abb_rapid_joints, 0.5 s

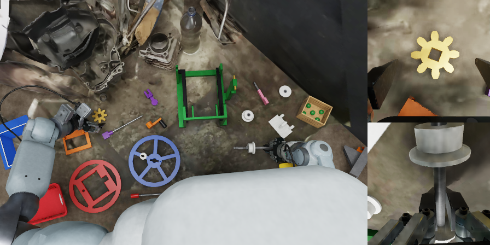R joints -91 70 34 91 124 -9 51, 232 -289 18, 23 24 -94, -97 7 -22, 12. L joints 58 -47 -8 -58 -7 10 42, 417 376 25, 35 -35 -87, -70 -71 0, 89. Camera 104 48 1194, 22 -2 -98, -9 -100 0
T_ROB_R: MoveAbsJ [-90.6,69.6,34.4,91.4,124.3,-9.0,51.4], vmax, fine, tool0;
T_ROB_R: g_MoveTo 11.8;
T_ROB_L: MoveAbsJ [58.1,-47.4,-7.5,-58.5,-6.6,9.7,42.2], vmax, fine, tool0;
T_ROB_L: g_MoveTo 88.9;

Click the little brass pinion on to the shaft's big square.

T_ROB_R: g_MoveTo 0.0;
T_ROB_L: MoveAbsJ [56.2,-49.2,-6.6,-55.1,-5.5,8.2,41.7], vmax, fine, tool0;
T_ROB_L: g_MoveTo 88.1;
